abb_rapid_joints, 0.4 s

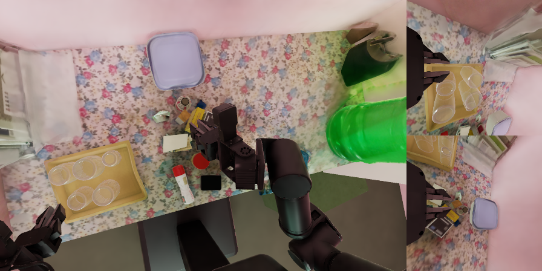R joints 5 0 21 -126 -52 77 -51, 362 4 170, 55 24 -80, 23 -96 -13, 18. L joints 45 14 37 -126 23 60 -28, 197 428 83, 52 -14 -84, 9 -97 22, 19. Camera 327 145 782, 1 -24 -97, -18 -96 24
T_ROB_R: MoveAbsJ [5.4,-0.1,21.3,-125.8,-51.5,77.4,-51.1], vmax, fine, tool0;
T_ROB_R: g_MoveTo 18.4;
T_ROB_L: MoveAbsJ [45.0,14.3,36.8,-126.5,23.1,60.4,-27.5], vmax, fine, tool0;
T_ROB_L: g_MoveTo 19.5;

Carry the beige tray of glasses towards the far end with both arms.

T_ROB_R: MoveAbsJ [1.3,0.0,30.5,-118.0,-60.6,68.7,-62.2], vmax, fine, tool0;
T_ROB_L: MoveAbsJ [44.2,16.1,31.3,-117.7,24.1,52.0,-24.3], vmax, fine, tool0;
T_ROB_L: g_MoveTo 19.0;
